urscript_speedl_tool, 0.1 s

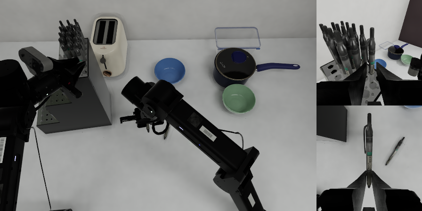R -47 732 308, -17 97 19, 97 13 21, 10. L -217 538 394, 61 23 76, 78 -1 -63, 18. Camera 902, -1 90 44, 100 1 0

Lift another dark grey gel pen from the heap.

speedl(in_tool([0.005, 0.011, -0.091, 0.22, 0.25, -0.39]), a=5) # right
rq_move(255) # right
speedl(in_tool([0.000, 0.002, -0.058, 0.00, 0.00, 0.00]), a=5) # left
rq_move(185) # left
